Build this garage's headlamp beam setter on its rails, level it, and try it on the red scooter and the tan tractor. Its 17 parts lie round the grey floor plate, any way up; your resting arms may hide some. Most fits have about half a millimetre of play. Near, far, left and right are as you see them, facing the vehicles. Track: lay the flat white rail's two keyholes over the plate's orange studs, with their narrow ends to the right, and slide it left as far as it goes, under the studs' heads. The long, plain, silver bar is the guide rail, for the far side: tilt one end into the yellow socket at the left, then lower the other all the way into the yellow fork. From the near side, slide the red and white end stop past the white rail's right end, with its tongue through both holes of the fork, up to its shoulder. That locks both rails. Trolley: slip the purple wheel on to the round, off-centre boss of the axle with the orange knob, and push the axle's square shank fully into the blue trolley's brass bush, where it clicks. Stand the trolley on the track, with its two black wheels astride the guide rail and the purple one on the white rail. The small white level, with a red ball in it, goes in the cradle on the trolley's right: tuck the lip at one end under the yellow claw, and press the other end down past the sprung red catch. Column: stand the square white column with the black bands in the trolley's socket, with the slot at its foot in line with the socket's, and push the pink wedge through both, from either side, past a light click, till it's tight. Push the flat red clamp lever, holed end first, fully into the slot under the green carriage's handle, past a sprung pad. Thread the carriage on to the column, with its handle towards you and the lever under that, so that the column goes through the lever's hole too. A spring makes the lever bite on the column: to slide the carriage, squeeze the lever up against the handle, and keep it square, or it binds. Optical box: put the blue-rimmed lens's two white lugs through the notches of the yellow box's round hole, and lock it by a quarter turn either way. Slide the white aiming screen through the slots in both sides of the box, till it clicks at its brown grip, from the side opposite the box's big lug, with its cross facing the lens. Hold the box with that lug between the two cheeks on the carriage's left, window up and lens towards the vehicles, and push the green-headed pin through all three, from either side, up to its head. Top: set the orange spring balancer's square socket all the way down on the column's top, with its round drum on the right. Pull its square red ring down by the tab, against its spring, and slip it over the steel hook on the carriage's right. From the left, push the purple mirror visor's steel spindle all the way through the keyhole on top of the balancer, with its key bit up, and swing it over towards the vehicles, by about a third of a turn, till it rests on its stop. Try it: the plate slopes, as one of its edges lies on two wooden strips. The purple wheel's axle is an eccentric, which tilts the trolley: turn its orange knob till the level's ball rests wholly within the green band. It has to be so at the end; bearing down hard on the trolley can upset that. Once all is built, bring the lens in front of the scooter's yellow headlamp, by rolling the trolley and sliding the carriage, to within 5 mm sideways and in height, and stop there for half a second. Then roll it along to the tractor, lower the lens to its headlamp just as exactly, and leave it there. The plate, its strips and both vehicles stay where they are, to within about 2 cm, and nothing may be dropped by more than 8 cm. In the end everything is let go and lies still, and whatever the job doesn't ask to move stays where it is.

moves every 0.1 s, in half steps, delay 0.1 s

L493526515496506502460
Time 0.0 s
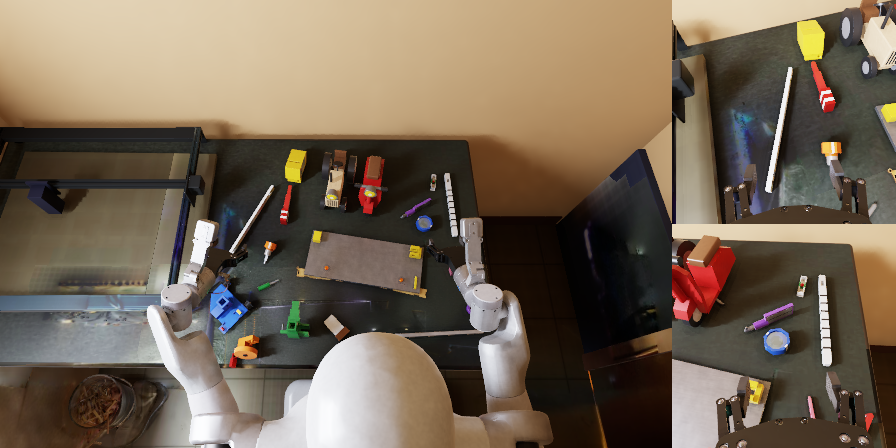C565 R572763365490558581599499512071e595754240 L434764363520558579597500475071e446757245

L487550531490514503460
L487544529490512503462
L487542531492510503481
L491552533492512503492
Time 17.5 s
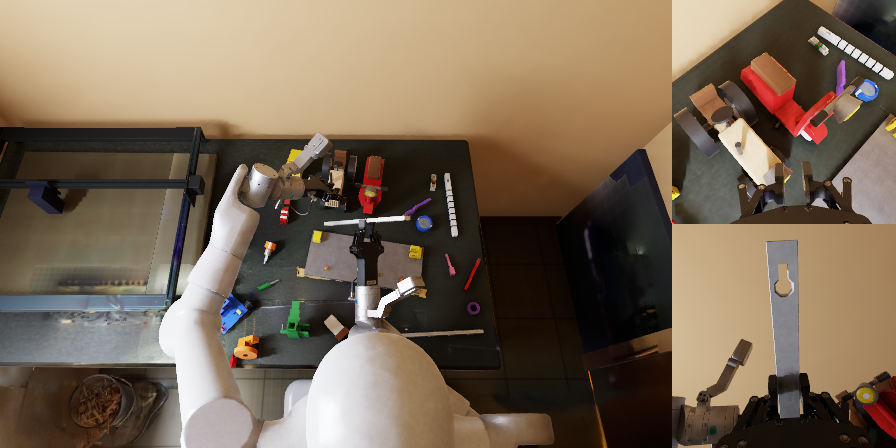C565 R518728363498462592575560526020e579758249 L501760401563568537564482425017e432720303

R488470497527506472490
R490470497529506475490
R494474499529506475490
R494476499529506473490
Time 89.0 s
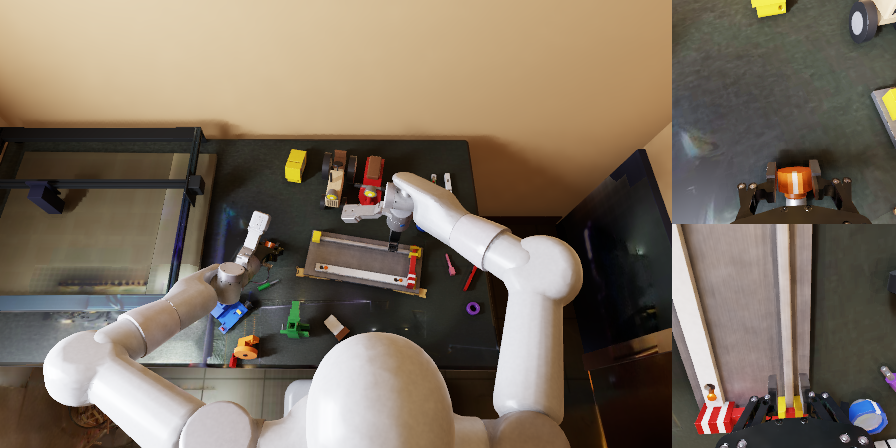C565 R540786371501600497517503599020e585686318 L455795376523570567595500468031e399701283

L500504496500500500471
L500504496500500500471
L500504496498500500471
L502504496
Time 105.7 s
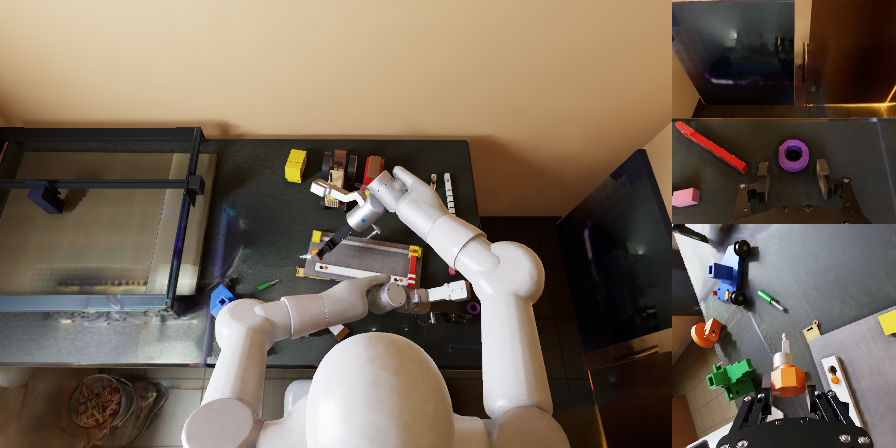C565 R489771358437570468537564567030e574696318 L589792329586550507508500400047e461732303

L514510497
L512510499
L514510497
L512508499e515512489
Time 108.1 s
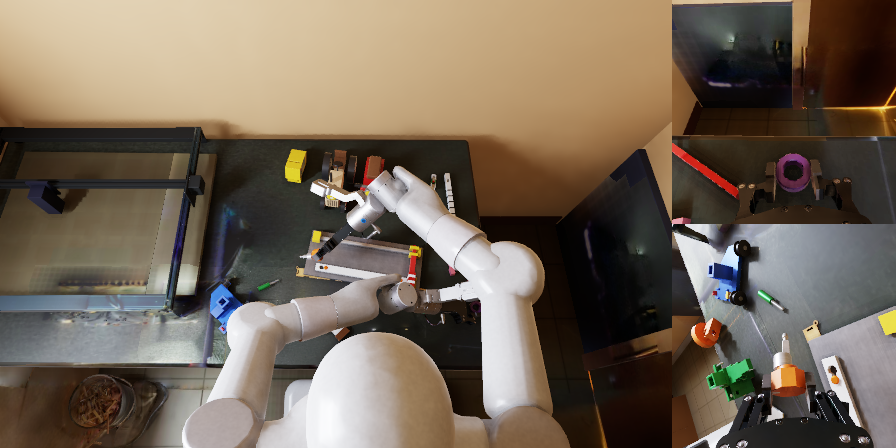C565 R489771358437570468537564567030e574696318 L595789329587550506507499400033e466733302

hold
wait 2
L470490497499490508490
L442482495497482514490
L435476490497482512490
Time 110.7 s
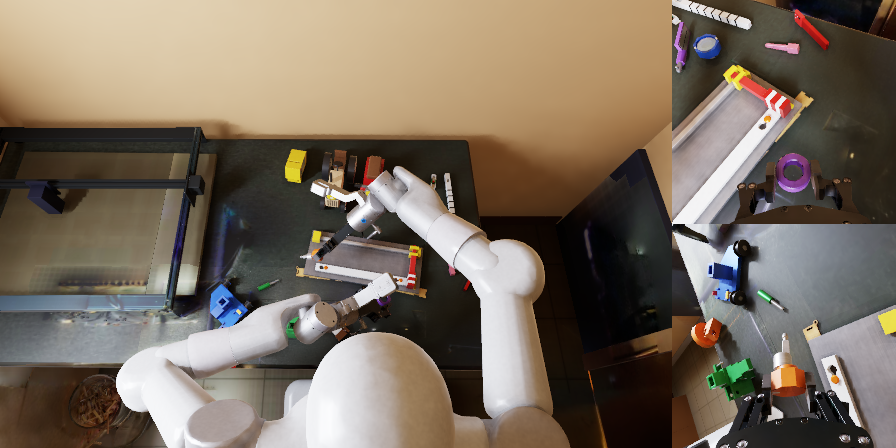C565 R489771358437570468537564567030e574695319 L531776331562567540552503414033e414731280

L453494504500492502490e473494465
L439492504500488500490
L425492509502486502490
L451496505500492502490
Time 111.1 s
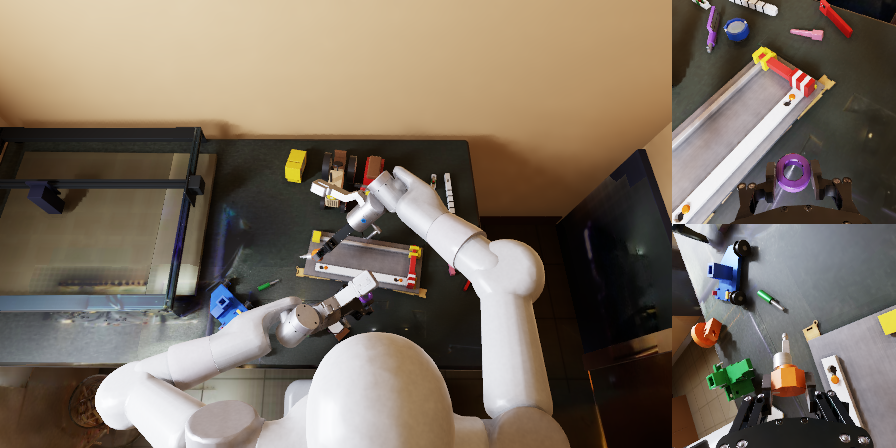C565 R489771358437570468537564567030e574694319 L519775332558567545558505418033e407728273

L453494508502492500490
L441492510502490500490
L425494511502486502490
L453494508500490500490e479480468
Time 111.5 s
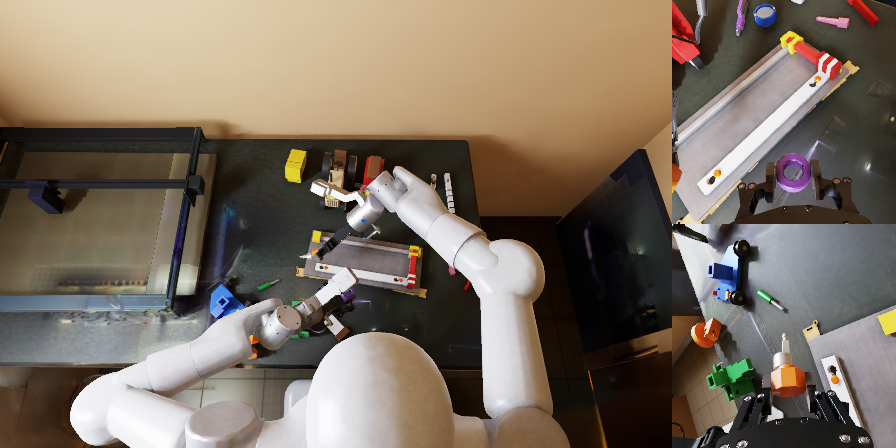C565 R489771358437570468537564567030e574694319 L507773334554567550563506423033e401722268

L453494508500492500490
L441492510502490500490
L424494515502486502490
L453496508500490500490
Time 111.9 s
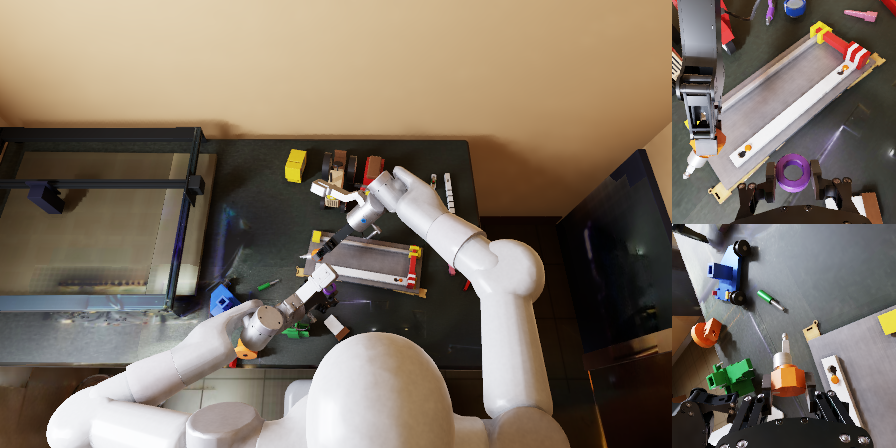C565 R489771358437570468537564567030e574694319 L496772337550567554569507428033e395715261

L453494510502490500490
L441492512502488498490
L426494517502486500490
L451498511500490500490
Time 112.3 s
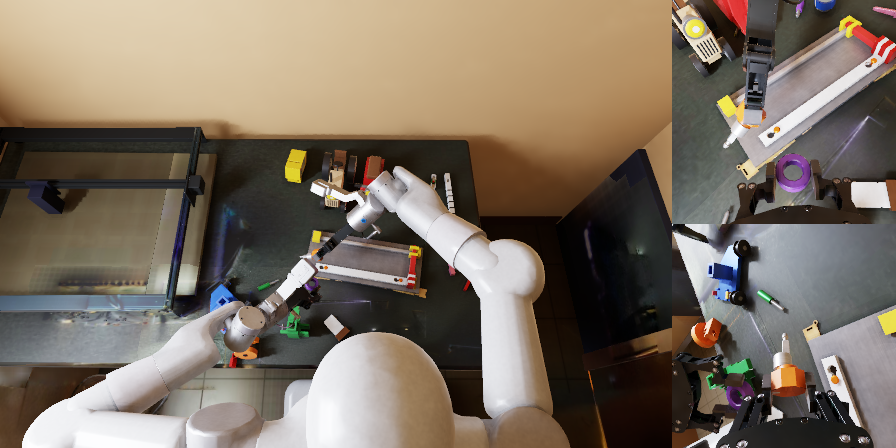C565 R489771358437570468537564567030e574694319 L485770339546566559574507434033e391707256

L451498513500490500490
L440494518502488498490
L424494523502484500490
L451496513500490500490
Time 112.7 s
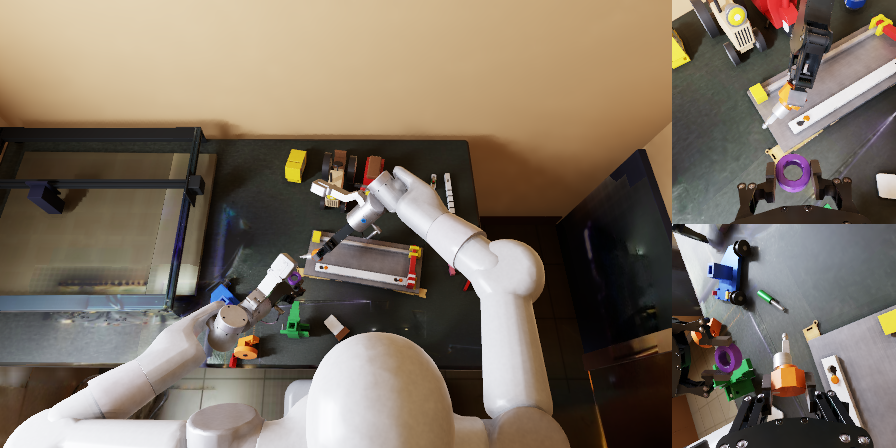C565 R489771358437570468537564567030e574694319 L474769342542565563580507440033e389700252

L452496516502490500490
L442494523502486498490
L427494527502482498490
L452494518502488498490
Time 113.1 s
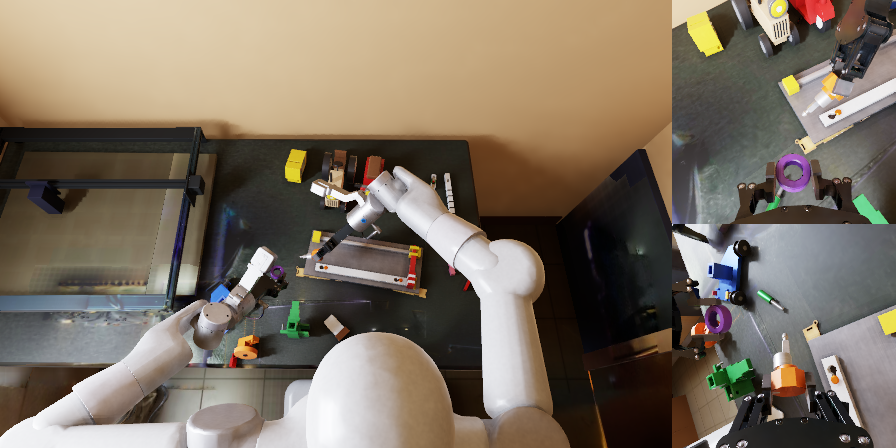C565 R489771358437570468537564567030e574694319 L463768346537564567585506447033e388694249

L454496520502488498490
L443494527502484496490
L429492533502482496490
L454496522500488498490
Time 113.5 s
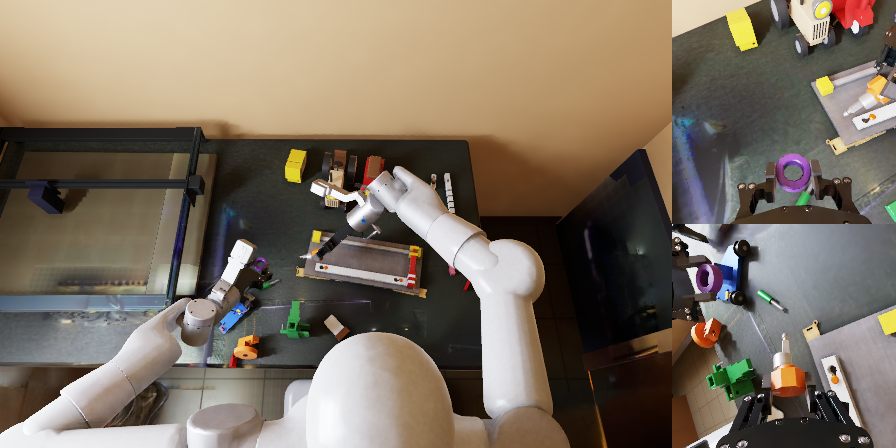C565 R489771358437570468537564567030e574694319 L452767351532562572590505456033e388690248

L455494526502488498490
L448490537503484494490
L444488541505482494490
L454488538505484494490
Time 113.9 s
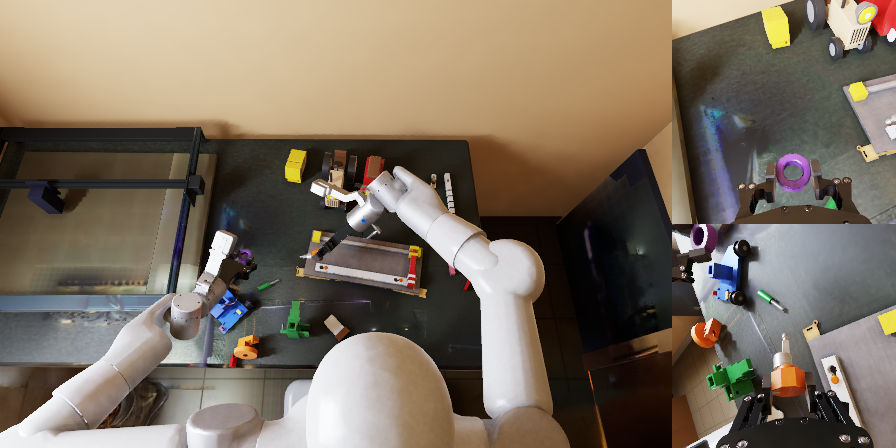C565 R489771358437570468537564567030e574694319 L442766357526561575594502466033e388689247

L465490531503486494490
L471490527502488496490
R512500501504504498490 L492492519506500499490
R520500502506508499490 L509494511510508499490
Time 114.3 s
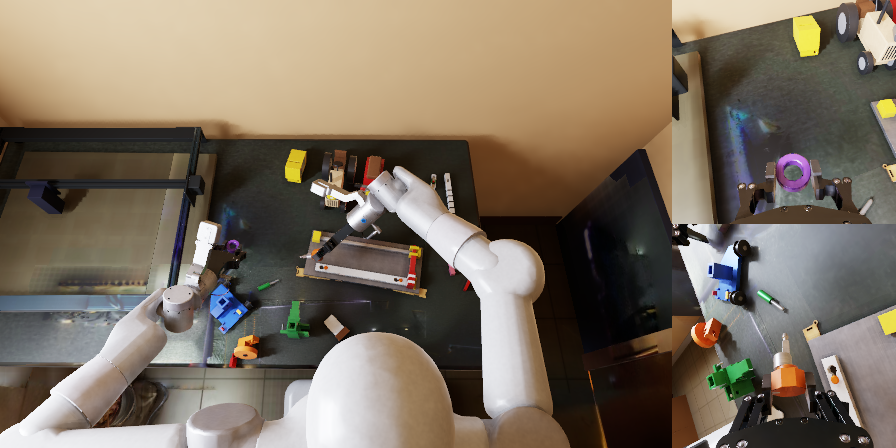C565 R489772358437571468538564567030e575694318 L435764362521559578596500474033e388690248

R524494502506510499490 L512498505508508501490
R520494502506508499490e539480496 L510504501504506500490
R516494502506506501490e528480497 L510502503504506500490
R518498504506506497490 L508502501504506500490
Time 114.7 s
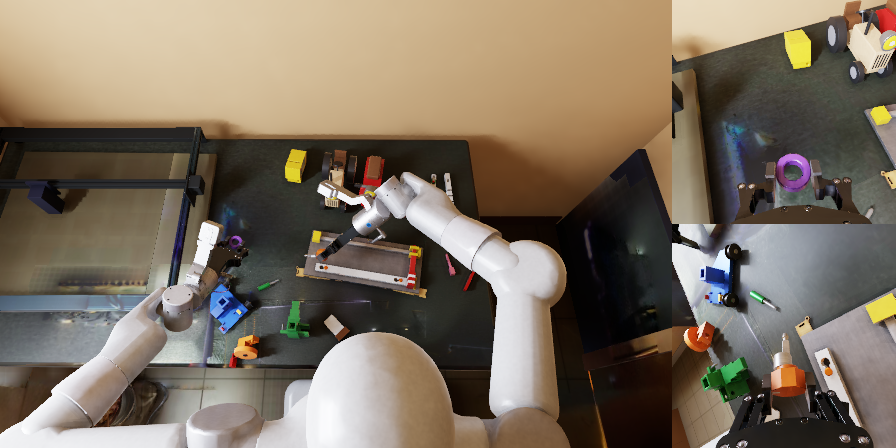C565 R492771358436572475542560568030e583692318 L438763364525554580595502469033e388691248

R518498504504506496490 L508502501504506498490
R514498501504506498490 L508504501506506499490
R510496501 L504504500
R506496501 L502506498
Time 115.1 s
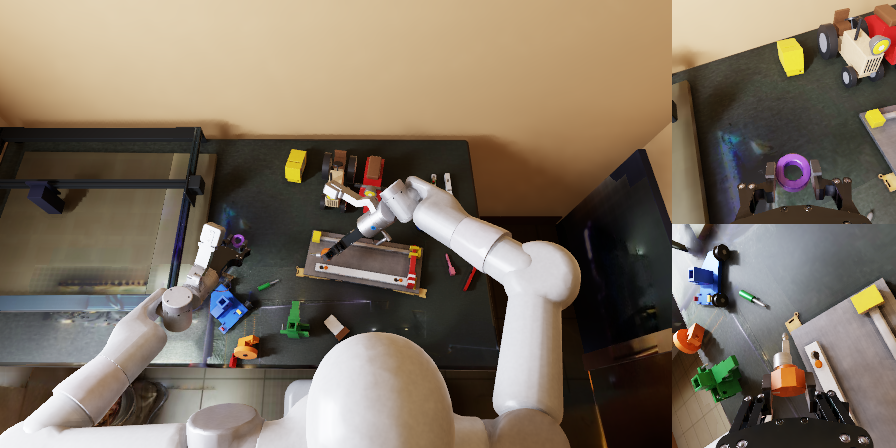C565 R496771358437575480546557568030e587690317 L439763364529551581594503465033e388692248

R502496502
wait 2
R530496505510512497490 L520500506508514501490
R560492508519524494490 L539494512518526502490
R552490505512518497490 L527498509512518501490
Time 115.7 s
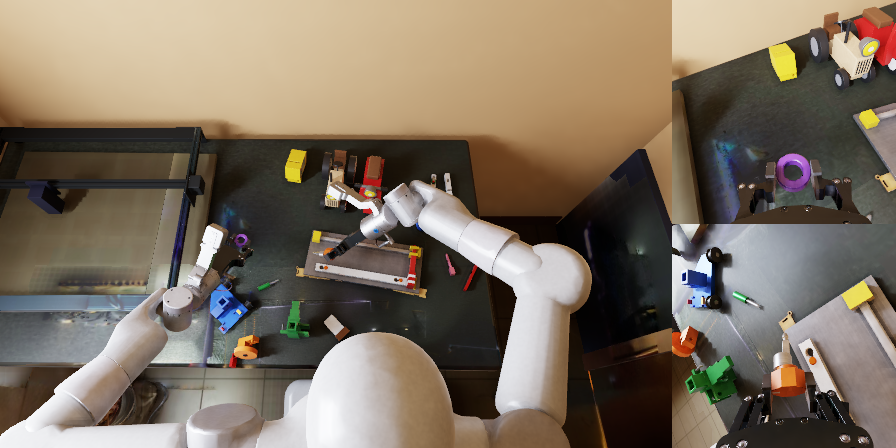C565 R499771359437577488551553568030e593689315 L442762365535547581591505458033e388694249

R552490503512518497490 L529500509510518501490
R562492506518522496490 L543496512514526501490
R556492503515518495490 L535494511512520501490
R556490503515518495490e560506459 L537492514508522501490
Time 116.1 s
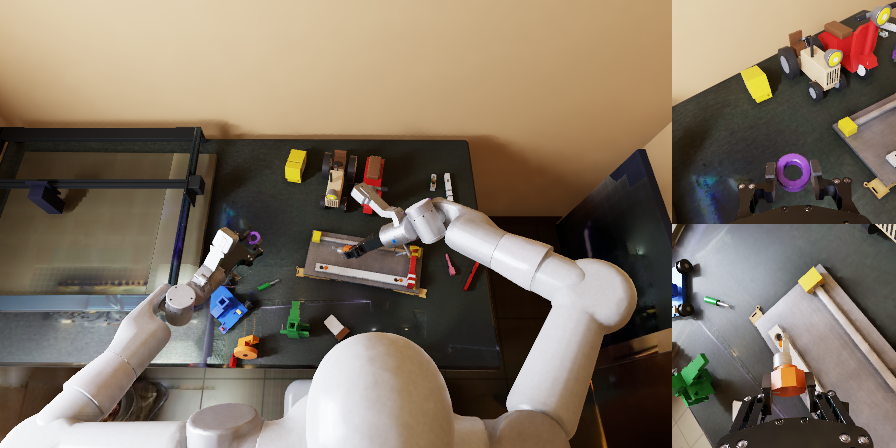C565 R511770360439579505562543565030e608687308 L450762367547541578583510445033e389699252

R564490504518522496490e567510450 L551490517508528501490
R560496502512520497490 L542488518508522501490
R560498500513518495490 L546486518506522499490
R566494504517522494490 L558486520502528498490
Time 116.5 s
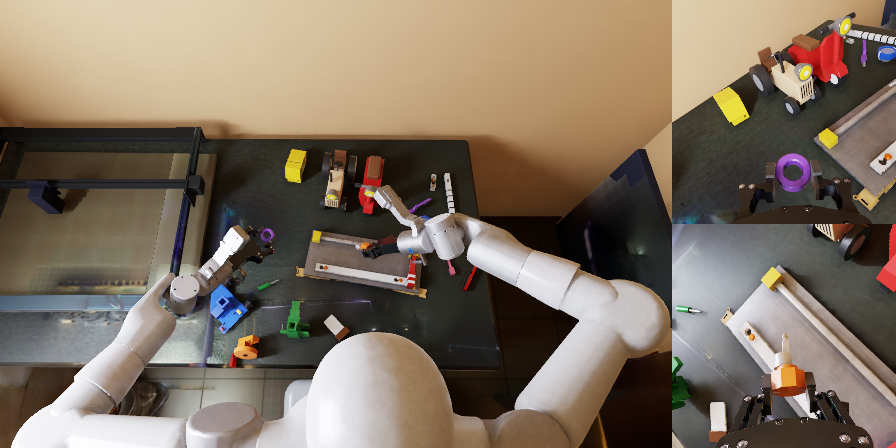C565 R522768361444580522572534560030e619688300 L459762368560538570572513432033e391705256

R562496502515520495490 L554484519502524498490
R562496502515518495490 L554482521496522498490
R570494503517522494490 L563488518490524497490
R564496502513520495490e537512451 L559484518492522495490
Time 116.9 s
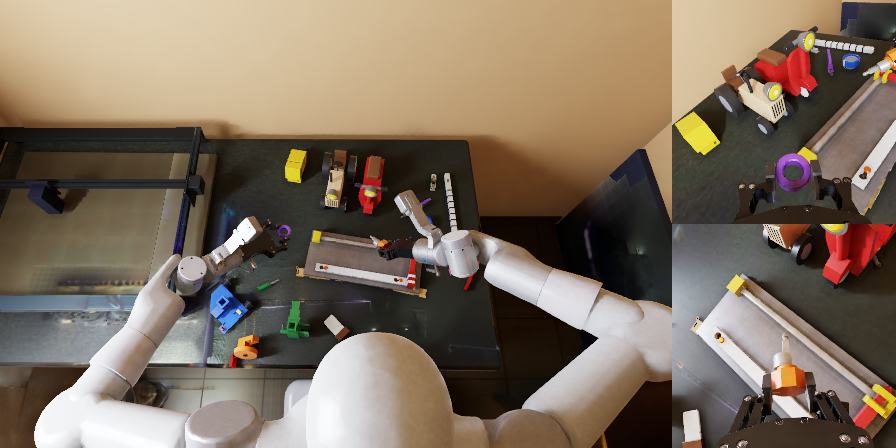C565 R534767363451578539581524553030e627687292 L470760371572539557558510419033e394711263

R562498500515520495490e533516451 L557488515487518493490e532534545
R570498501517522494490 L559492514479518492490e537536552
R558500497513518495490 L551486513483514492490
R560498500515520495490 L545486512483512490490
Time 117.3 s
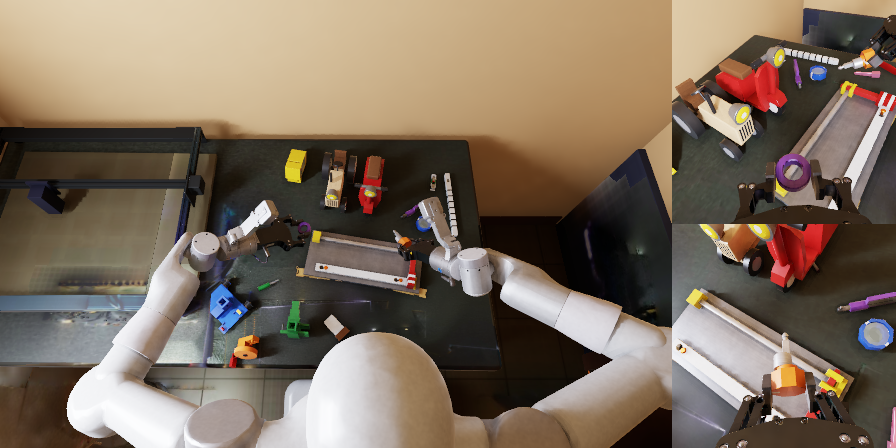C565 R547765364461574555589515543030e634689282 L482760372581541541546497411033e401718273

R568498500517524494490 L549492509475512488490
R555504497511518495490 L541494508481508490490
R555502497513520495490 L537494508479506488490
R566498500519526492490 L540496504471508483490
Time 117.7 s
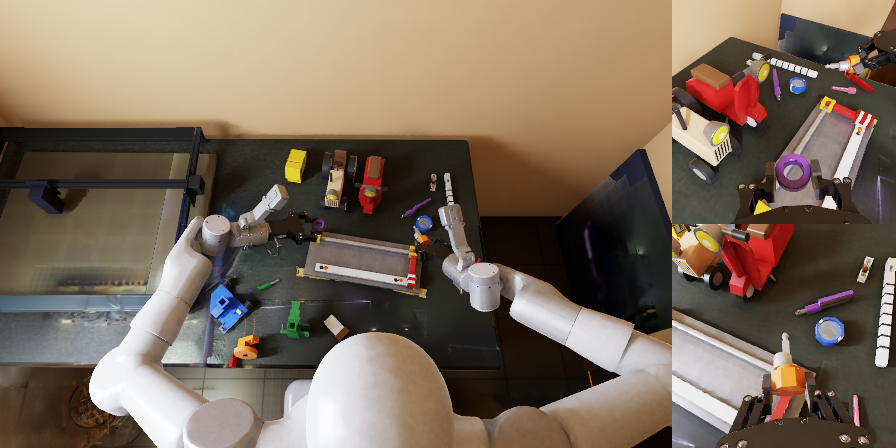C565 R559763365472568568595508531030e637689275 L491759374587540529539481410033e407720281

R547504494511518495490 L532496503481506488490
R541506494511516495490e506514478 L528496505481502488490
R552498501519522494490 L532498501471502483490
R507512487517506508490 L540500498468504479490
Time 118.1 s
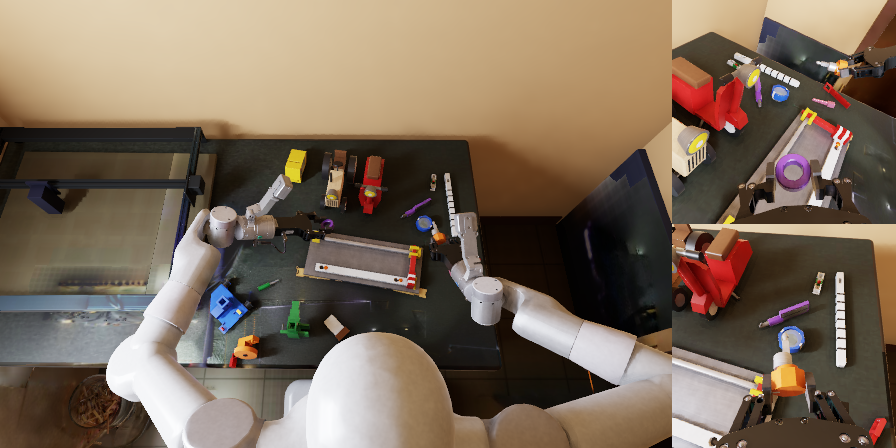C565 R569762366486560579599500517030e638691271 L497758374592535519533461414033e412722287

R452522477514484519490 L536500499468502479490
R432530474512478521490 L530502499468500479490
R436530476512478519490 L528502499470500479490
R454524482507484513490 L518502500479500486490
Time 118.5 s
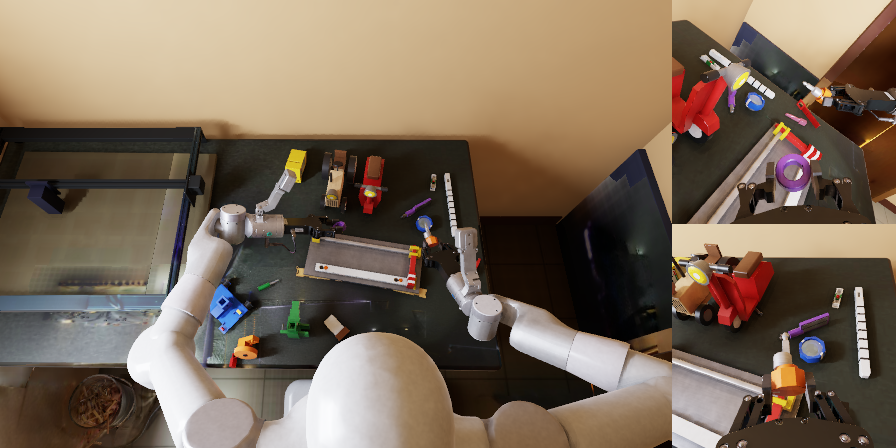C565 R560763363472546584596510526030e638694270 L504758373596524511524438425033e419725292

R454524482507484511490 L518502498481498486490
R439520482513480515490 L518502496476496482490
R452524481509484511490 L516504496479498486490
R452524481507482511490 L515504495479496486490
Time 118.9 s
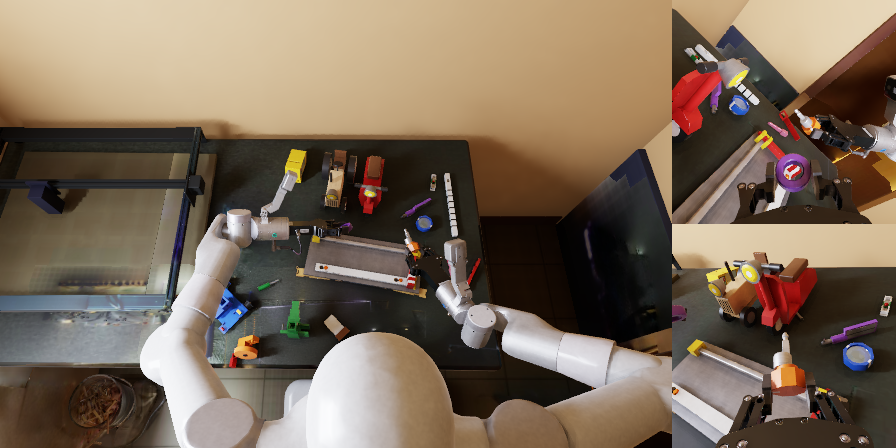C565 R550766361458536583591517539030e637698273 L508759372598515509517425436033e424728293

R438520480511476515490e485540515 L516500496474494479490
R453520484507482511490e487534509 L513506495479496486490
R463522486507486511490 L517510492487498489490
R461516488509482511490 L521508492489496489490
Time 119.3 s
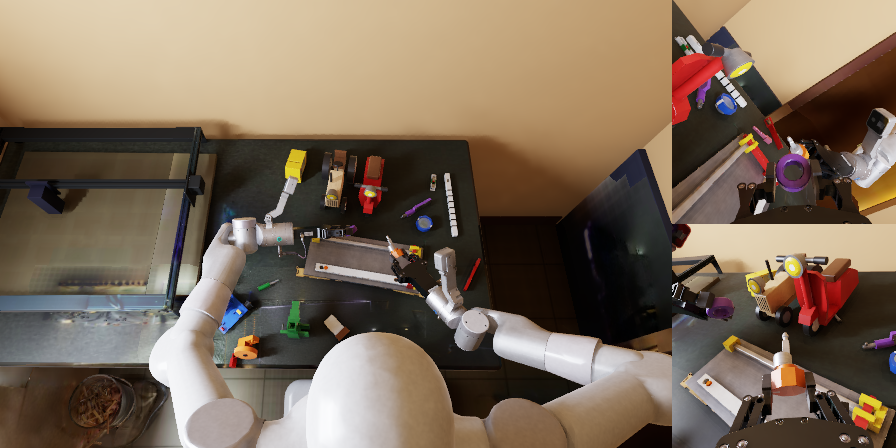C565 R540769358444526579583521552030e634704276 L511760371599506510510415448033e427731292

R459518486507482511490 L523512488487498491490
R475514490503490506490 L515506491491498493490
R481512490504492504490 L513504491
R481508492506490505490 L511508487
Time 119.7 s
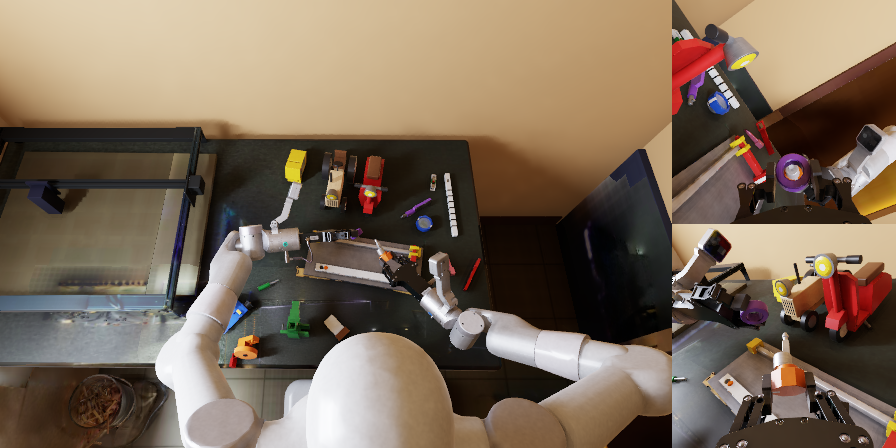C565 R533770356435518574576524561030e631708279 L515762370599502512507411454033e429734291

R483510492504490504490 L511508487
R486510495502492504490 L509506491
R488510495502494504490 L509504493
R488508495502494502490 L509504493
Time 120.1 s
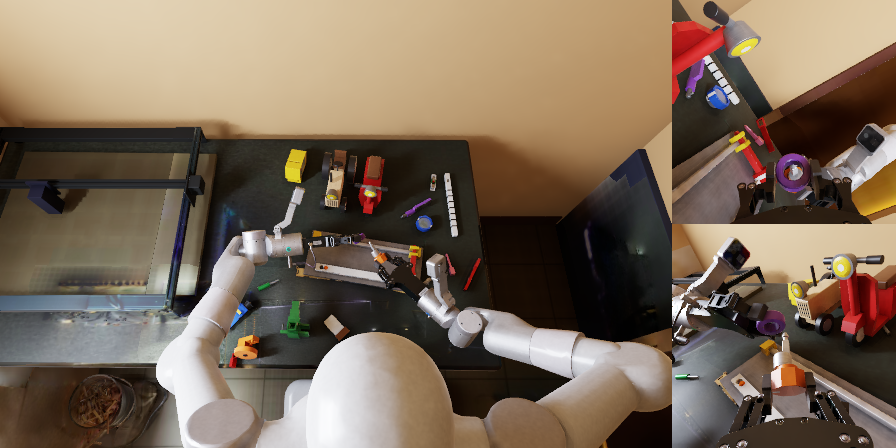C565 R530771355430513570571524567030e630710281 L516764367599502512507411455033e429736289

R488508495502494502490 L509504493
R490506495504494504490 L509504493
R494506495 L507500495
R498506498 L504498498
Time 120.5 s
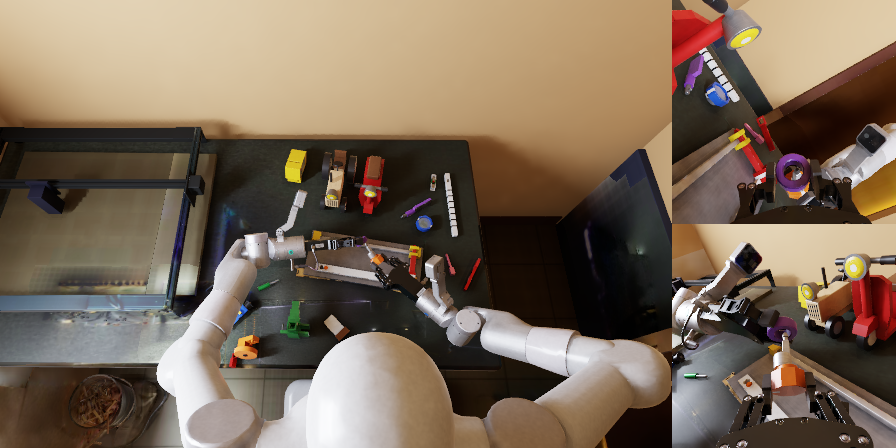C565 R528771354427509567567524570030e628712282 L518765366599501512507411455033e429736288

R500504500 L502496500
R500504500
hold
hold
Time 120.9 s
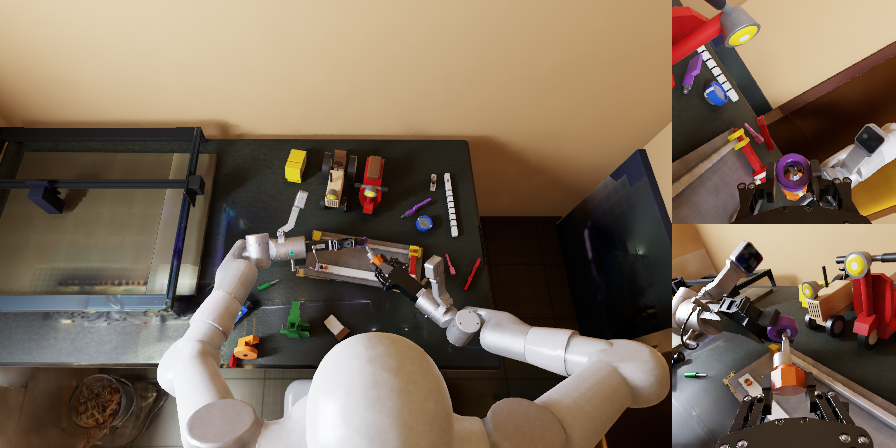C565 R528772354426509567567525570030e628712282 L518765366599501512507411455033e429737288

hold
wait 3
L500498502502502502490
L502496502
L507500495
